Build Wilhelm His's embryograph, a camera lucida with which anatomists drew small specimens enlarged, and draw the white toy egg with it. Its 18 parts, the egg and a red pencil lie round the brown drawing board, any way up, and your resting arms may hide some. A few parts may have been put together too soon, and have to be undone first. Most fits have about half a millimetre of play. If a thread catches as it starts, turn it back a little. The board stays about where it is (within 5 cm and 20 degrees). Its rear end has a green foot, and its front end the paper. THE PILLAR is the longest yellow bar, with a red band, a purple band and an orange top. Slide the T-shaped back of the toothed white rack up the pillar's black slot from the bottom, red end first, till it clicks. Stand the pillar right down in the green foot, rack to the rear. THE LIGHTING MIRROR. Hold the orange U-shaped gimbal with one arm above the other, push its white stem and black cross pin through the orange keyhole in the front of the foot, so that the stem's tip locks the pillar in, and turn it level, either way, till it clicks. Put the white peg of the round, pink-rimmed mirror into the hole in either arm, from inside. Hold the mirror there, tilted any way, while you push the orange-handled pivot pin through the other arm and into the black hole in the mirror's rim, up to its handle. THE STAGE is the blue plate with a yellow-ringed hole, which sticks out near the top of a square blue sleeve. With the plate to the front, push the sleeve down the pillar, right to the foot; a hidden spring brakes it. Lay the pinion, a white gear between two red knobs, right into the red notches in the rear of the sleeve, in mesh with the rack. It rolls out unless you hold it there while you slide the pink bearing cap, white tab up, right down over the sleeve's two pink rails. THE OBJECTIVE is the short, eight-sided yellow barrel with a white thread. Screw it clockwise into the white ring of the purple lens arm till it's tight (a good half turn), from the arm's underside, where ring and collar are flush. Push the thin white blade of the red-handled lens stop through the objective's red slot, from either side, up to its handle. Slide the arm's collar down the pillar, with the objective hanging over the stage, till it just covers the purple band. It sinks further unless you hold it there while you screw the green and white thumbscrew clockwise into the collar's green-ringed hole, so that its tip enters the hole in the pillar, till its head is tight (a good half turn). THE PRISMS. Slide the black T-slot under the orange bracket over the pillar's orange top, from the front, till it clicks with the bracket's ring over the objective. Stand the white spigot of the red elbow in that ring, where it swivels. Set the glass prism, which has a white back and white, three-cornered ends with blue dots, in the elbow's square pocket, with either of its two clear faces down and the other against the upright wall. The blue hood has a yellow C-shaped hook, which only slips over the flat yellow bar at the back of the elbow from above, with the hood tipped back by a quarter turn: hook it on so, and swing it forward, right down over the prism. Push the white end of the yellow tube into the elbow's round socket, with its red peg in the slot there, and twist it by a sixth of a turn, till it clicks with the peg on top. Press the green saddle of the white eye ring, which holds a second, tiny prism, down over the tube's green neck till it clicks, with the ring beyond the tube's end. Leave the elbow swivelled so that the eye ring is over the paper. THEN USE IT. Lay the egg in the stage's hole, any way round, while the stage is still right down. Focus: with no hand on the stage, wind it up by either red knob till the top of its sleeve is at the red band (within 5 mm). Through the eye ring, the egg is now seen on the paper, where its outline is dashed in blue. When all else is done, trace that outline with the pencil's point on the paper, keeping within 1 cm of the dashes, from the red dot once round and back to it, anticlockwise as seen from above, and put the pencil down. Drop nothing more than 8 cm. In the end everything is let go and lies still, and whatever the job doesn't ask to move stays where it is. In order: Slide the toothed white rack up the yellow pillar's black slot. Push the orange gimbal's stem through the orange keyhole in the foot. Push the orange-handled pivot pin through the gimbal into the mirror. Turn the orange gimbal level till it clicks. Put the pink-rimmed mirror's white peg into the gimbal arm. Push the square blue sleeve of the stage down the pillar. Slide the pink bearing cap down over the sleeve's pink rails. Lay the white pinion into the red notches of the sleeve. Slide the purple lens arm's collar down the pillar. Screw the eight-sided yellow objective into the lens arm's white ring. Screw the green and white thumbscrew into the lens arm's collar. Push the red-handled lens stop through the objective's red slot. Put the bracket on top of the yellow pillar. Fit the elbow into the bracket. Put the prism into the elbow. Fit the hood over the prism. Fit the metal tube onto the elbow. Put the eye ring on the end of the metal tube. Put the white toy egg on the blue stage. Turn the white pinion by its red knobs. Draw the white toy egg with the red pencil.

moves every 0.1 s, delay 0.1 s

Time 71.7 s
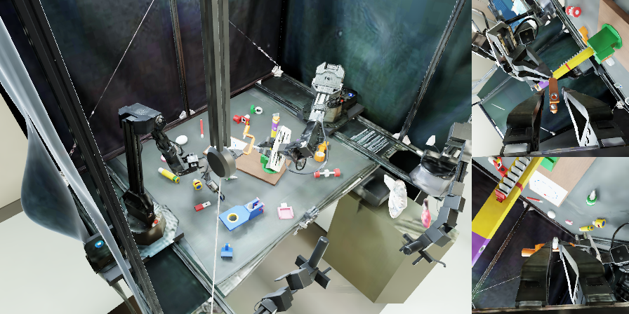C545 R518709476442555560468552421006 L505709471597498524488581557025

L500500500500499500474
L500500500500499500474
L500500499500500500488
L500500499500500500488
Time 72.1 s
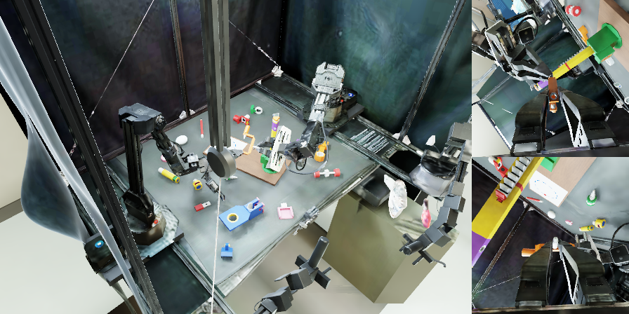C545 R518709476442555560468553421006 L505709471597498524487581557013

L499500499500500500488
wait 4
R500500500500500500514
R500501500500500500512
R501500500500500500509
R503500500
